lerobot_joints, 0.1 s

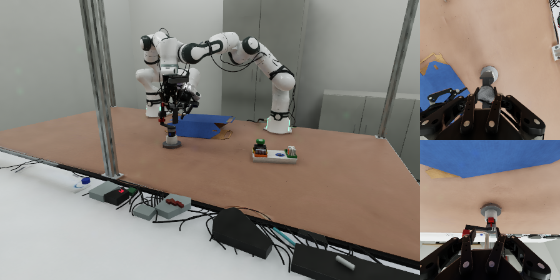R joints 43 27 15 -109 -77 137 -67, 461 9 148, 69 2 -72, -5 100 -2, 55. L joints -67 45 37 -67 -25 104 -101, 556 34 228, 1 1 -100, 94 -34 1, 41. Camera 1665 804 487, -85 -41 -32, -43 90 0
{"right_j1.pos": 43.2, "right_j2.pos": 27.4, "right_j3.pos": 15.0, "right_j4.pos": -109.4, "right_j5.pos": -76.9, "right_j6.pos": 137.4, "right_j7.pos": -67.4, "right_grip.pos": 62, "left_j1.pos": -66.6, "left_j2.pos": 44.8, "left_j3.pos": 37.2, "left_j4.pos": -67.0, "left_j5.pos": -24.7, "left_j6.pos": 103.8, "left_j7.pos": -101.1, "left_grip.pos": 46}

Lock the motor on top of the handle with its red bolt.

{"right_j1.pos": 42.3, "right_j2.pos": 31.4, "right_j3.pos": 14.8, "right_j4.pos": -105.3, "right_j5.pos": -76.5, "right_j6.pos": 139.5, "right_j7.pos": -69.0, "right_grip.pos": 62, "left_j1.pos": -66.1, "left_j2.pos": 47.3, "left_j3.pos": 37.4, "left_j4.pos": -63.6, "left_j5.pos": -24.9, "left_j6.pos": 102.1, "left_j7.pos": -105.2, "left_grip.pos": 1}
